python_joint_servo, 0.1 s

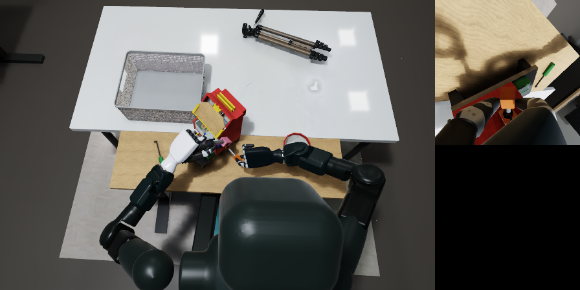R joints -64 -43 83 4 -95 -3 -38, 402 -5 112, 18 68 -71, -55 67 50, 16, tips -31 64 213, -23 97 206, -28 67 143, -46 80 131, -69 90 130. L joints -19 36 -25 -14 31 -15 18, 408 83 251, 31 -95 -6, 62 15 77, 18, tips 8 72 218, 2 112 213, 16 73 152, 34 84 140, 58 94 142. Camera 22 49 1137, 39 3 -92, 3 -100 -1
right.servo_j([-1.109, -0.756, 1.451, 0.075, -1.653, -0.058, -0.668])
right.gripper.move(0.016)
right.move_thumb(-0.031, 0.064, 0.213)
right.move_index(-0.023, 0.097, 0.206)
right.move_middle(-0.028, 0.067, 0.143)
right.move_ring(-0.046, 0.080, 0.131)
right.move_little(-0.069, 0.090, 0.130)
left.servo_j([-0.331, 0.631, -0.430, -0.252, 0.535, -0.262, 0.314])
left.gripper.move(0.018)
left.move_thumb(0.008, 0.072, 0.218)
left.move_index(0.002, 0.112, 0.213)
left.move_middle(0.016, 0.073, 0.152)
left.move_ring(0.034, 0.084, 0.140)
left.move_little(0.058, 0.094, 0.142)

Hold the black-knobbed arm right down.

right.gripper.move(0.000)
right.move_thumb(-0.031, 0.063, 0.213)
left.servo_j([-0.290, 0.641, -0.450, -0.182, 0.573, -0.334, 0.393])
left.gripper.move(0.000)
left.move_thumb(0.008, 0.071, 0.218)
